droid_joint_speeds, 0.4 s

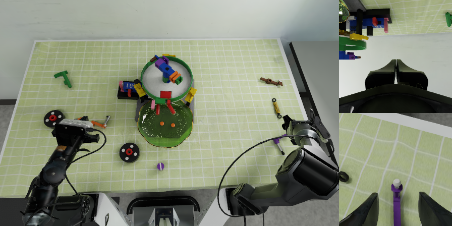R joints -39 94 -45 -36 21 63, 247 -558 71, 22 -45 -86, -94 -34 -6, 41. L joints 1 42 -22 -52 12 54, 266 260 218, 89 -15 -42, 17 99 0, 0. Camera -3 1 868, 41 -4 -91, -4 -100 3

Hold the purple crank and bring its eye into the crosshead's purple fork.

[-0.01, 0.09, 0.01, -0.18, -0.11, 0.20, 0.60, 0.00, 0.00, 0.00, 0.00, 0.00, 0.00, 1.00]
